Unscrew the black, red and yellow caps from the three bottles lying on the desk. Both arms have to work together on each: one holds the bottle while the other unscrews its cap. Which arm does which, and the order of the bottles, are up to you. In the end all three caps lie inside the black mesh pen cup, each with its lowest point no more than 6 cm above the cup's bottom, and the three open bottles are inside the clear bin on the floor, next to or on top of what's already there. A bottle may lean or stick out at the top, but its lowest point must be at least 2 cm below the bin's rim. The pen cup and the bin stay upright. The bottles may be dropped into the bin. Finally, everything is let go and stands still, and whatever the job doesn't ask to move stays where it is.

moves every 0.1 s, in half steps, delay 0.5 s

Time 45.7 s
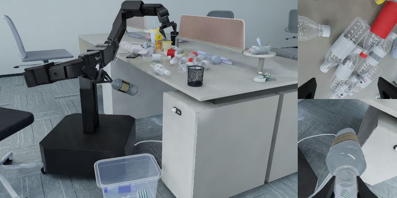C520 R444615619573551546565473429025e340594614 L542566764533594492591471530079e458512798

R500630482505524512490 L508528572493456513500
R504630483507526511490e513580531 L505528566493460511500
R509630487507524513490e519574526 L504528560493464511500
R509630489508522515490 L504530554493468511500
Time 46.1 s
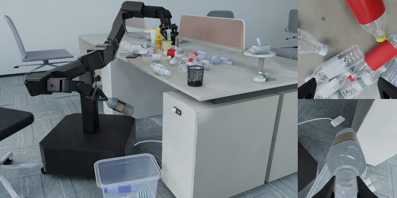C520 R439641613574558534556476420025e337610623 L542572779524597497579482558079e459513801

R515616488507520511490 L505526546495472509500
R511604491509518511490 L502522540495476509500e513504495
R508586495507514511490 L503518532497482506500e511502491
R508570501507510507490e536572536 L503516530500484504500
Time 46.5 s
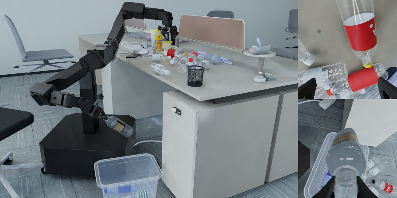C520 R439668608572566521544480412025e339626629 L543575791517598499560491579079e460515803

R506550503505506506490e535570543 L503510512500490504500
R512530499508510497490 L501508510500494504500
R502514498 L503506506
R496510498e507514509 L500506502e505498487
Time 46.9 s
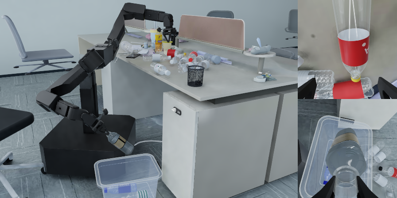C520 R441688605568572513534484407025e345639633 L544579800513599497546497589079e461516804

R498506502e505512510 L500504502e505498487
R502504500
R500504502
R500506502
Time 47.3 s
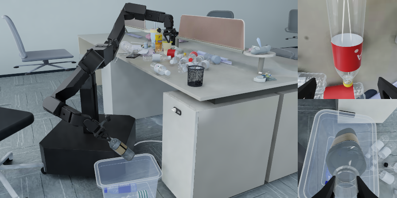C520 R442695605566574512532487406025e349648637 L544580801512599498542497591079e462516804

R500504504
hold
hold
hold
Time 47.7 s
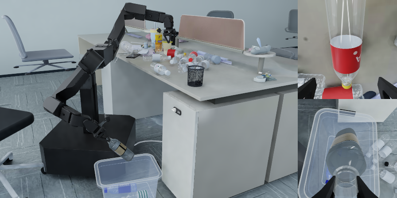C520 R442695605566574513532487406025e349649638 L544581802511599498541497591079e463516803

hold
hold
hold
R502508500 L502506500
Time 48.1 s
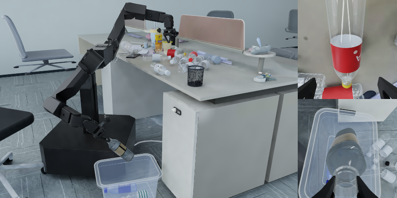C520 R442695605567574513532488406025e350650639 L544581802511599498541497591079e463516802

R502516500 L502510498
R500534500e525540529 L502520498
R498548502e532546535 L502528498
R506562495502506496490 L500546498500500504500
R497576494 L496558496501500508500
R498584502 L494570497499500508500e526514495
R499590508 L496572496499502506500
R497592508e528522501 L490568499501502510500
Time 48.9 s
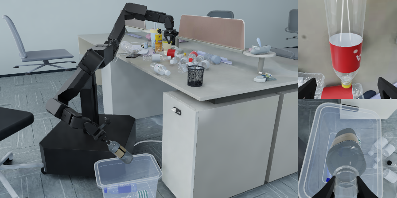C520 R442700606566574513533487407025e352653641 L545582801512599497541497591079e464517802

R497590506e532524499 L491562495501502508500
R506576503506502499490 L494554497
R495574507 L492548497
R494556501e529522507 L492540497
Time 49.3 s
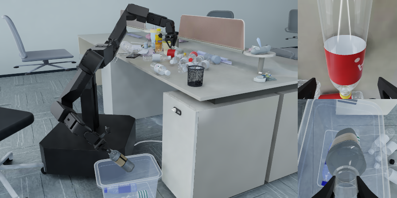C520 R442718604567573511531485406025e358659644 L547594802511599497540498592079e469519802

R502540500 L490534499
R502528500 L490524499
R494522497 L490520499
R498512498e513512511 L490514501
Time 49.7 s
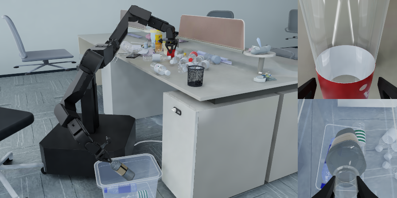C520 R441734605566574513533487406025e363663644 L548603801509600497540499592079e473522801

Re511510511 L490512501
R506496497 L490510501
R498498498 L490510499
R498498496 L490508499
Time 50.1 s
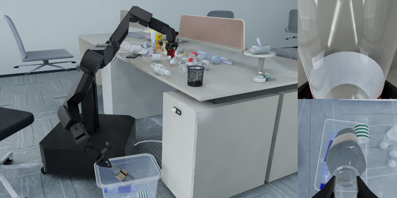C520 R442740605566574513532488406025e367666644 L548606800509600497540499591079e475523801

R496498496 L490508501
R496498496 L494506501
L496504500
hold
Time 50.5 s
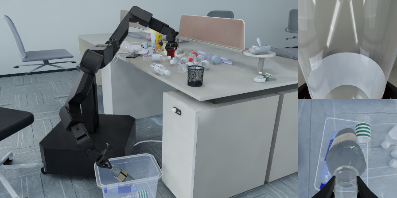C520 R443741605566574513532488406025e368667645 L548607800509600497540499591079e475523801

hold
hold
hold
hold
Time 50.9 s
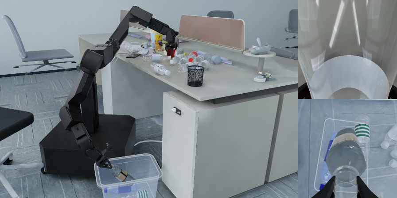C520 R442741605566574513532488406025e368667646 L547608800508600498541499591079e475523801

hold
R500500500500500500525 L500498500500500500491
R500500500500500500525 L500498500500500500491
R500500500500500500518 L502498500500500500482
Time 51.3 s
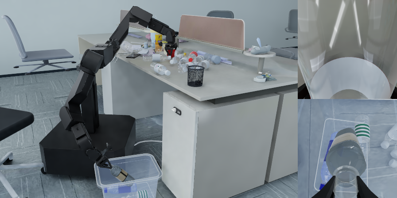C520 R442741605566574513532488406025e368667646 L547608800507600497541499591079e475523801

L502498500500500500482
L502498500500500500482
L502498500500500500482
L502498500500500500491
L502500500500500500491
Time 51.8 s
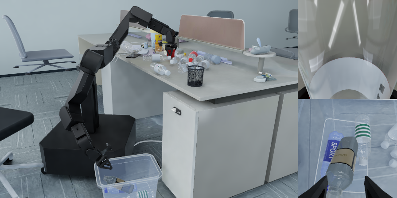C520 R442741605566574513532488406049e368667646 L547608800507600497541499591064e475523801

L502500500500500500491
hold
hold
hold
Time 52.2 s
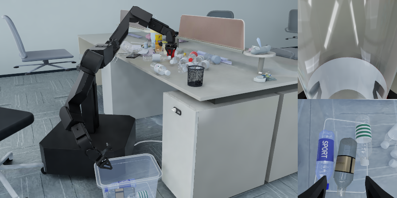C520 R442741605566574513532488406049e368667646 L547608800507600497541499591062e475523801

R502488500 L502494502
R504476502502502500500 L502490502
R508442499e501510532 L504478502
R508420503e500510538 L506466501500498498490
R507390489491496487500 L508450499
R500370478486490479500 L510434497
R479364470480484478500 L513420489501506492490
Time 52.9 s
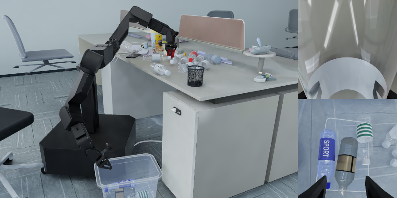C520 R442740605565574514532489406049e368667646 L546608801507600498541499591062e475523801

R474362467475482474500e413422457 L512416479501510492490
R482356478473476473500e410408451 L510414465503516490490
R480366500473470477500 L510410459507522487490
R494366523479472472500 L505418453509526487490
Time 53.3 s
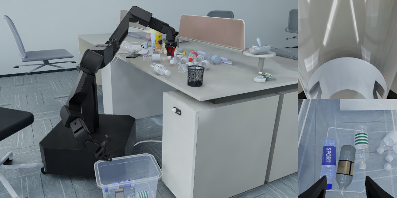C520 R442720606570570515533487407049e363665649 L546602802504600498539500592062e474522801

R501360530479474470500 L505426451506528485490
R504362536481476470500 L502438443507534487490
R506362542483476470500e457432491 L504442439506538485490
R513364543483476472500e462430482 L504448427506540483490
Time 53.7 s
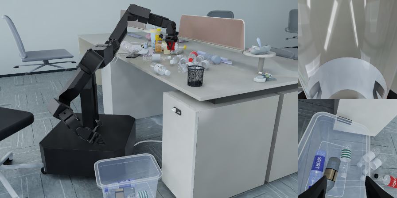C520 R437693602581556517540467415049e349652646 L546589797506600498549498587062e470519799

R511372549484474480500 L504450425506542481490
R525368550488474477500 L500456422506544483490
R532370551488472479500e492450449 L500458424506544483490
R537374546487470487500e497426418 L500460422506544481490
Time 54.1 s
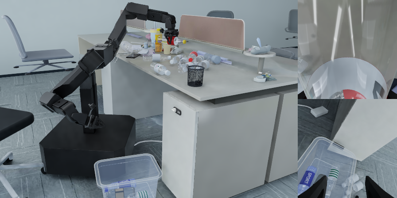C520 R437669608589540523542450424049e341642645 L547580790512599500565492576062e467516796

R537382548489468495500 L501462419506542481490
R553384547491466495500 L499466418506542481490
R561392546496468498500 L501468415504542479490
R572404549500468502500 L501472415504540481490
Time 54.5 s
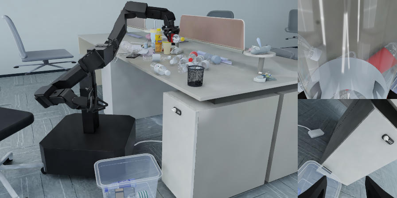C520 R441638618590522537542436436049e337629638 L547573775523597499585480548062e465513793

R580410552502470504500e585378376 L501474415504540481490
R589418557505474506500e606388384 L503480411504538481490
R593426558507476505500 L501482413502536484490
R597428560508478503500 L501484411502536482490e516508496
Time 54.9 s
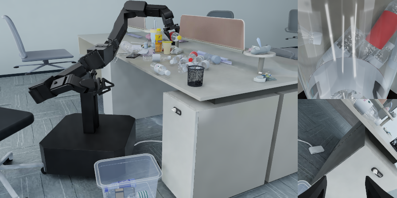C520 R449616625583519552550433445049e340615621 L548569762534594495592468524062e464512790

R602428555510482503500 L503484411502534480490e520510500
R605434559512484501500 L498488410498534482490
R605436559514486501500 L499488416500534480490
R606442565514486502500 L495492416500532480490
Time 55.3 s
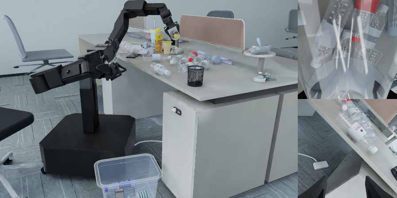C520 R468595638570517569562437453049e362592595 L549564746545588486589454494062e465512789

R609440565516490502500 L491498416500528484490
R608444569516490502500 L490504427501526486490
R606444569518492500500 L493502434501522486490
R597448562518494500500e634494516 L488504445501520490490
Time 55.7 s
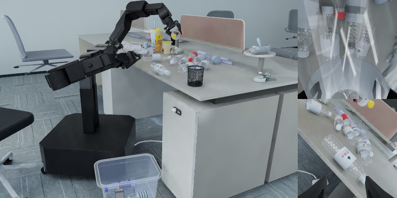C520 R489580650562511578568442454049e391583582 L552560731555580476576440475062e468514788

R586458555516496500500e619502522 L489504449501518492490e519510494
R571468543514498502500 L489506457501514494490e518510496
R554474536510498503500 L490506463500512496490
R539480524508500499500 L489504473502510496490
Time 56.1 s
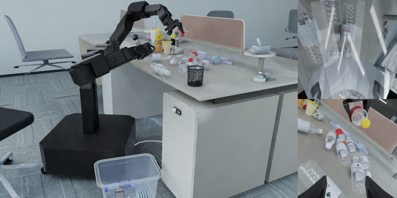C520 R507570662557502582571448452049e417578579 L554558720560573467564431466062e471515787

R528484517 L487502473502510496490
R515492510 L486506477502506498490
R509494505 L486508481
R506496501 L486508483504506502490
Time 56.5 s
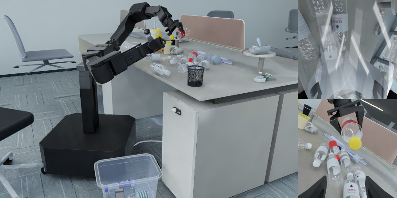C520 R523562674555494583572453449049e439577583 L554558713561569461557427461062e474517787

R504496504 L488506485504506502490
R504496504 L490504485
R504496504 L493502491
R504496502 L496502496
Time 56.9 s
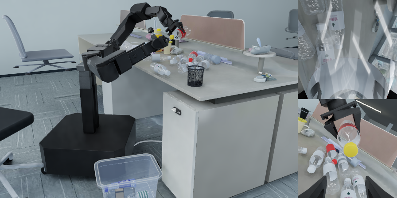C520 R526560676555492583572454448049e444576585 L554558712562567459554426460062e474518787

R502496500 L496502496
L498502496
hold
hold
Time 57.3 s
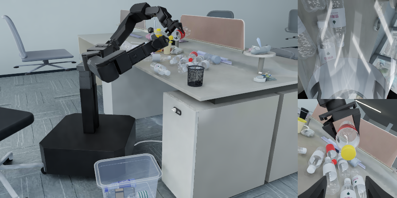C520 R527560676555492583572454448049e444576585 L553558710561568459554426459062e474517786

hold
hold
R503498506
R507496511
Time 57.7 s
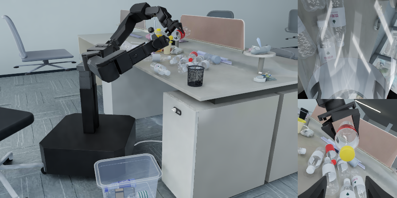C520 R527560676555492583572454448049e445576585 L553558710561568459554427458062e474517786

R515492525
R522492532
R525492542
R529496543
R526500537
R523502528
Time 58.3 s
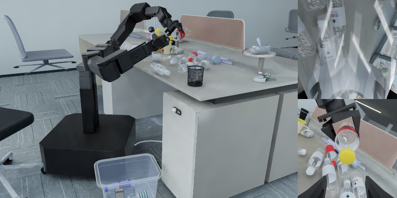C520 R528559678555492583572454448049e448575586 L553559710561568459553427458062e474517786

R516504514
R513504509
R508506503
R506508501
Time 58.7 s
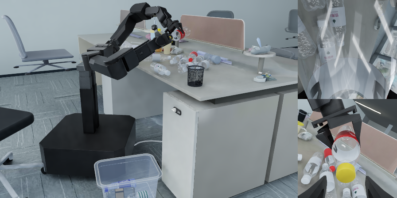C520 R533557687554491584572454448049e455574590 L553559710561568459553427458062e474517786

R504510498
R504510498
R504510500498500502491
R504510500498500502491
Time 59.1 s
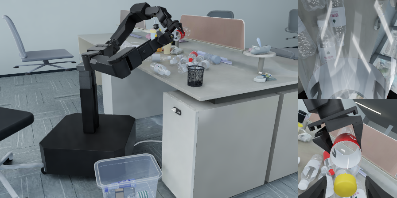C520 R535556689554490584572454448049e458573592 L553559710561568459553427458062e474517786

R504506498500502502482
R500502500500500502482
R498504500500500502482
R502502498500500500483
R502502498500500500491
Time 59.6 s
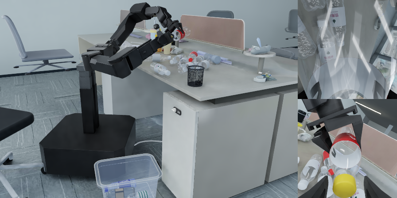C520 R536556689554491583572454448039e459573592 L553559710561568459553427458062e474517786

R502502498500500502491
R502500498500500500491
hold
hold
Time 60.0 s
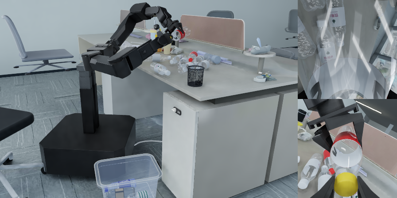C520 R535557689554491584572454448027e459573592 L553558710561568459553426458062e475517786

hold
R502500498491502487490
R502500498481504472490
R502498498466506449490
R500498498454508430490
R500498498450510423490
R500498498445510415490e498504498
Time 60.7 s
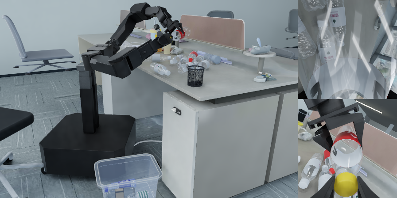C520 R535557689554492584571452449027e459573592 L553559710561568459553427458062e475517786

R496498498444508413490e498508496
R495494494448508413490
R493494493446508413490 L496500500
R489496491444508413490 L494502501
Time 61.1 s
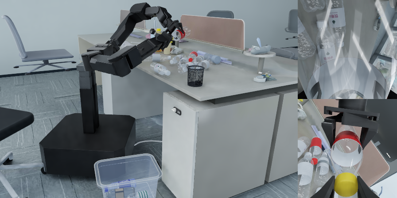C520 R536557690554492584538413467027e458572592 L553558710562567459553426458062e475517786

R489496491444508413490 L492504499
R489494495444508413490 L492504499
R491492495447508417490 L494504499
R491490493449508421490e493504495 L496502498
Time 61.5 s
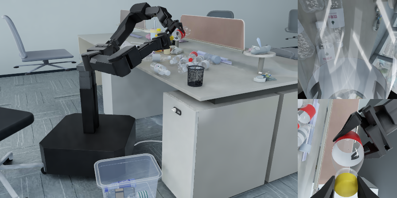C520 R536558689554492584462409516027e458571592 L554558710562567459553426459062e475517786

R489490487458508430490e487508491
R484486482468504441490
R481490474473504455490
R480486466482504466490 L504496504
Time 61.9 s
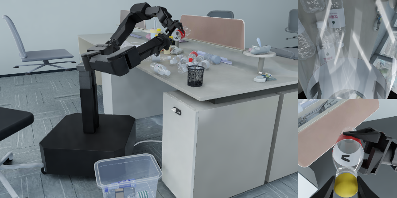C520 R536559689555493583420466550027e457570592 L553558710561568459553426458062e475517786

R480488468488504477490 L505496506
R483494474493502489490 L504496504
R485494488497500492490 L504496504
R489494493 L504496502
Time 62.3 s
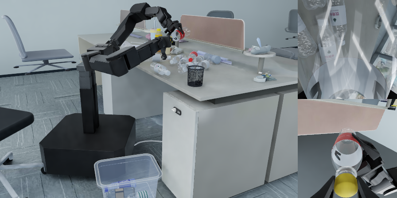C520 R534559687554493584418519554027e455570591 L552559709560568458553427457062e475517786

R490496499 L504496502
R490496499 L502498502
R490496497
R492496497
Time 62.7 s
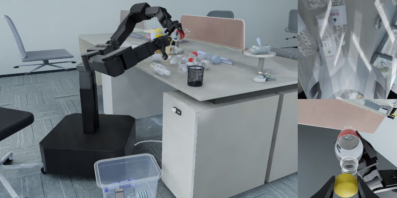C520 R532558682555492583422531554027e451570589 L552559709560568459553427457062e475517786

R492496501
R492496505
R494496503
R496496500
hold
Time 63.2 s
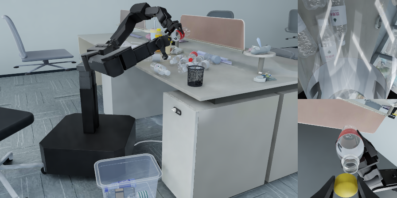C520 R532558681555492583422531555027e450571588 L552559709560568459553427457062e475517786

hold
hold
hold
R501502490498500504490
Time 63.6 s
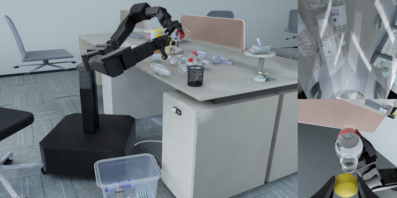C520 R531558682555492583422531554027e450571588 L552559709560568459553427457062e475517786

R504506479497500508490
R513510448498502518490
R524516421497502526490
R545520397496508535490
R563526391497510547490
R579526395498516555490
R594524397496524559490
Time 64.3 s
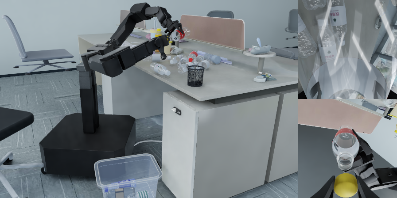C520 R529559680552497586418528550027e448570587 L552559709560568459553427457062e475517786

R592522416496530559490
R590520436496534559490e549476529
R577520446494538555490e545474529
R575514448493542549490
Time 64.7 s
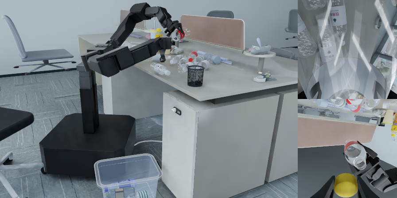C520 R534563664551515585414506551027e445569587 L552559709560568459553427457062e475517786

R559510451489542543490
R557514448484544542490
R546520445480544538490
R542518443475546533490
